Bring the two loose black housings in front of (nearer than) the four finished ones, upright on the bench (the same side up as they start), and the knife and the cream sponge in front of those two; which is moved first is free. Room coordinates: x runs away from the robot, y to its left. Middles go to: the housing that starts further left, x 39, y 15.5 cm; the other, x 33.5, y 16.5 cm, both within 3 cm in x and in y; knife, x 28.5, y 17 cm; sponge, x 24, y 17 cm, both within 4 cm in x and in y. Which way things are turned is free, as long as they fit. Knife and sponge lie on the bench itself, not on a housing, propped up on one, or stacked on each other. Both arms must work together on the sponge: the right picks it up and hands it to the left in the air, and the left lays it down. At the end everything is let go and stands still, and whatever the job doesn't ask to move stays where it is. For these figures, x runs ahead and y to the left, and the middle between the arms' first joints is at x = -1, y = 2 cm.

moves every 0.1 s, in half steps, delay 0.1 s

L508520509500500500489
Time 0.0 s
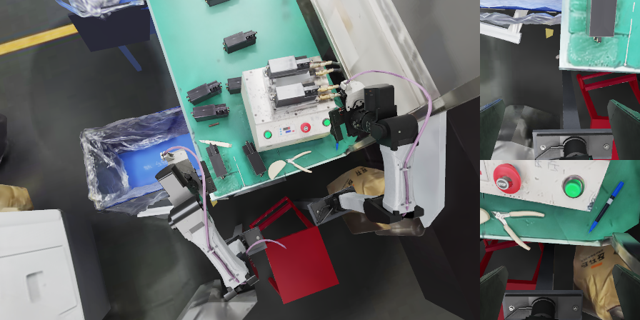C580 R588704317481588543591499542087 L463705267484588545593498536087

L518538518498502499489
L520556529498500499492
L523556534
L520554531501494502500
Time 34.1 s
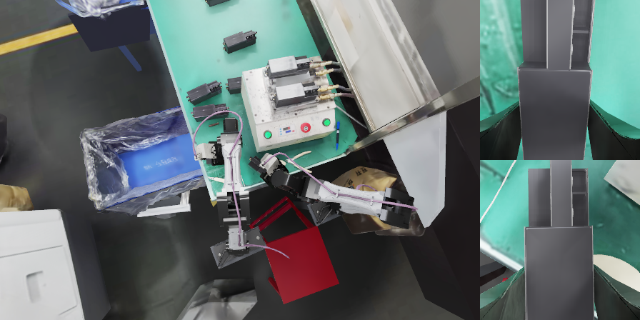C580 R528761284443568546563501577050 L482769301458591494485500599050

L503444526510508501490
L505442537510514501490
L509454545510524503490
L511470545505532504490
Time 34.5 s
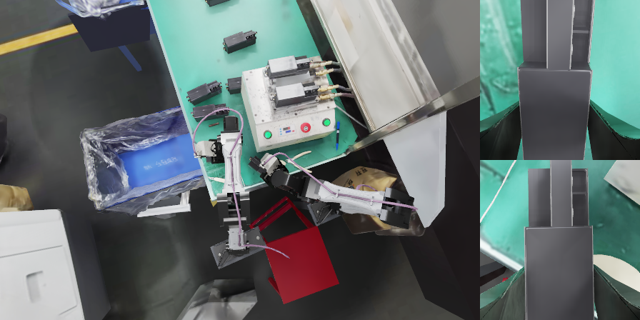C580 R528761284443568546563501577050 L483766303458591496489499599050

L513480548502538507490
L512478556506544508490
L512478558508544509490
L509476553508540509490
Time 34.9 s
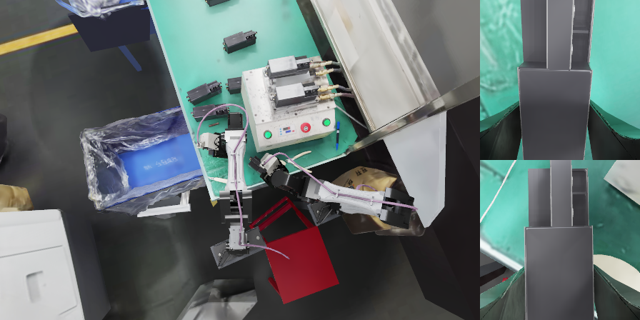C580 R528761284443568546563501577050 L486767308457590504508500600050

L502476540506528508490
L498484527505518506490
L495486522505510504490
L495490517505506504490
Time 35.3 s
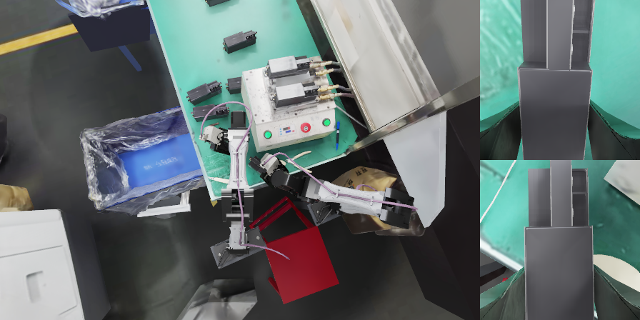C580 R528761284443568546563501577050 L487767312457590510523500597050

L496496513503504503490
L495502509
L496506507
L495504503
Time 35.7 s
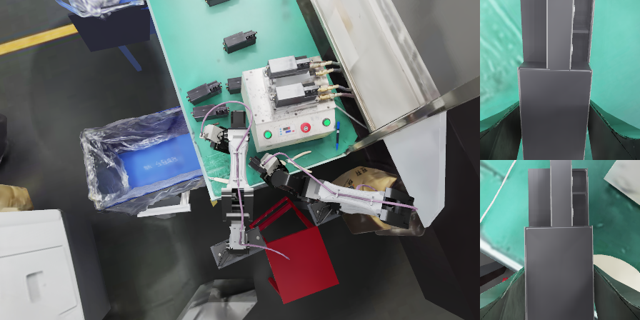C580 R528761284443568546563501577050 L487768313457589512525499597050

L496500501
L495496503
L497494503
L496492505
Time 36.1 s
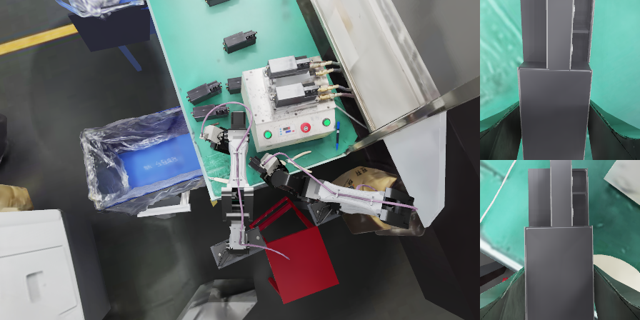C580 R528761284443568546563501577050 L487769313457589511525500597050

L496492505
L496492505
L496492505
L499494504
L499494504
L499494504
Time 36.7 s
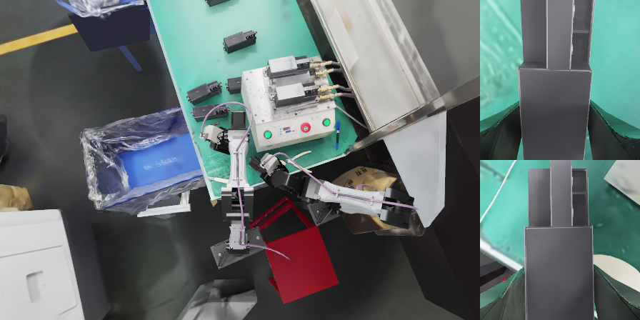C580 R528761284443568546563501577050 L487769313456589511525500597050

L499494502
L499494502
L501494502
L499494502
L501494502
L501494502
L501494502
L499494502
L499496502
L501494502500500500514
R500502500 L501494502500500500512
L494468513506500500510
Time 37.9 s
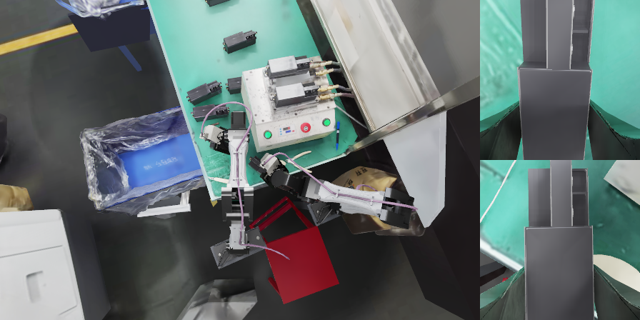C580 R528761284443568546563501577050 L487769313456589512525500597056

L489442522513498500500
L482424518513498500500
L478412510510498501500
L470426476506496500500
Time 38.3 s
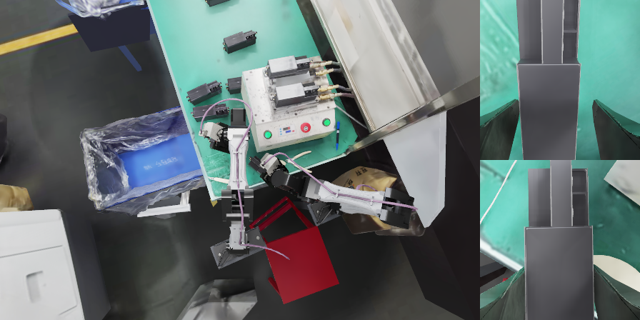C580 R528761284443568546563501577050 L486763315456588514525497597061

L461448448502496501500
L463472436496496501500
L465494422492496500500
L464506412490496499500
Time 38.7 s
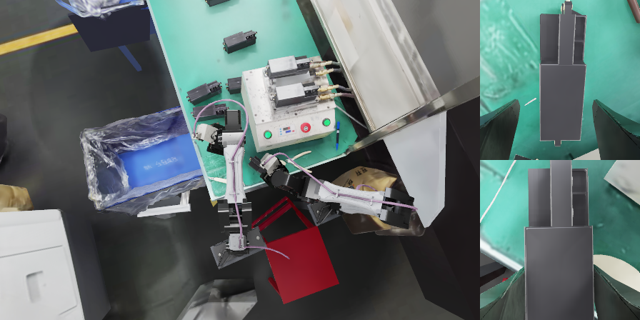C580 R528761284443568546563501577050 L482753311455587517524493597061

L463504409492496498500
L462498413496496499500
L464498412
L467504410494496498500
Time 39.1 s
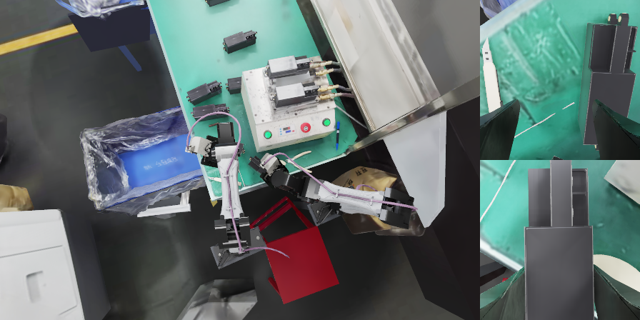C580 R528761284443568546563500577050 L476751298454587515522495598061

R478498495 L467506408495496496500
R457496491500496500490 L467508408495496496500
R439490488 L469508409495498496500
R412472486500494506490 L471508410495498494500
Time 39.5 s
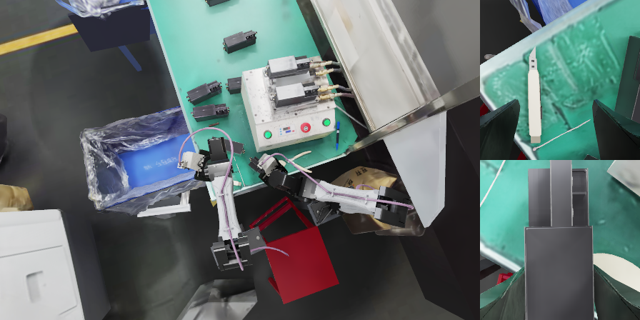C580 R527765284446571546563498578050 L470749284452587513518496598061

R398464485501496511490 L473510410495500494500
R396468485501496511490 L476512413495500494500
R398474492501498511490 L482514421495500494500
R397474502501498511490 L484516428494502492500
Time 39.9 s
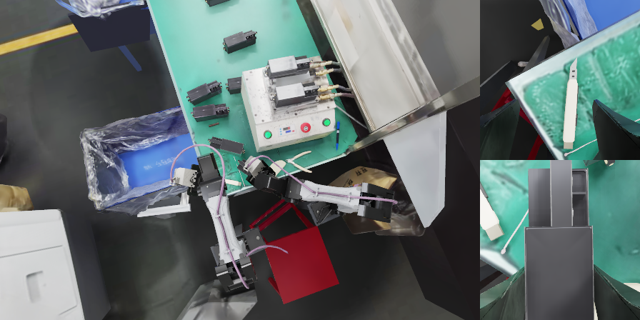C580 R514764282445571543560498580050 L464748270451586512516495599061

R393474509501500511490 L485516433494502492500
R421472505501500509490 L493518454494502492500
R424474514501500509490 L502524465492504491500
R421474526501502509490 L507532471491506489500
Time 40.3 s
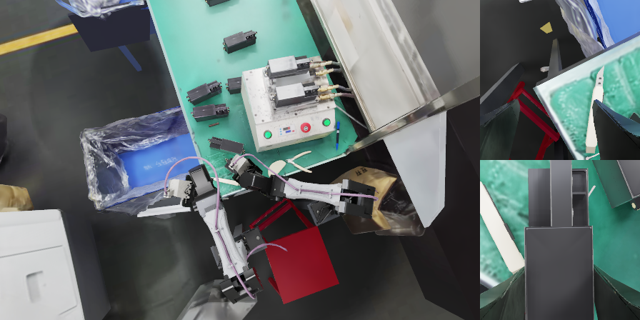C580 R502764283443570543560499580050 L460746262450586511515496599061

R407476536502502507490 L506536466489504488500
R435480528 L506530473493504489500
R441484528 L508524481497502491500
R444484525 L510520488499502491500
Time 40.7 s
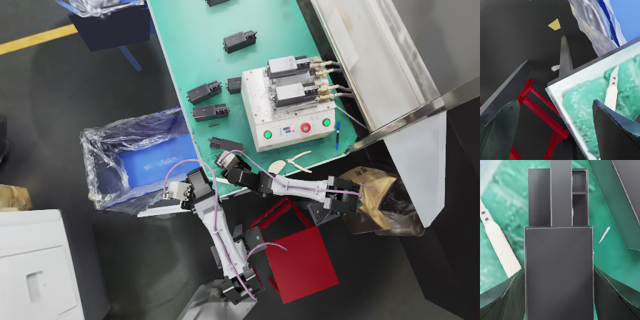C580 R491764287443569544561500579050 L459748259451587508516500599061

R438484525 L511520491499500491500
R453486517 L511522491497500491500
R463492512 L509522490497500491500
R469498507 L508518494498500493500
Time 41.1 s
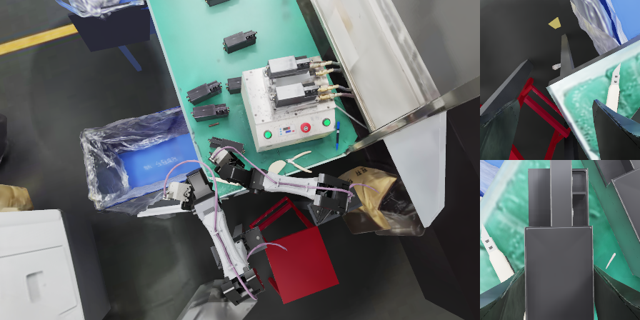C580 R484765291443569545562500578050 L460749258452588508517499599061

R470502508500496500490 L505512497
R472496508 L502506499
R472486508501496504490
R474482509502496507490
